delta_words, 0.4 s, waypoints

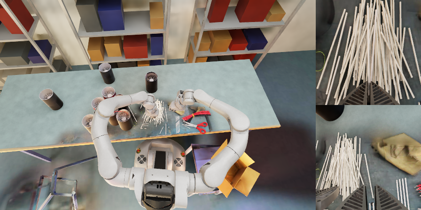R 119 1228 646, -23 94 23, 96 26 -7, 15. L -22 1335 633, 9 99 11, 99 -8 -8, 2. Camera 1364, 1 87 49, 100 -1 0

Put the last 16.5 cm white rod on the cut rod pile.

R right 0 tipaway 0 open 2 L right 0 tipaway 0 open 12
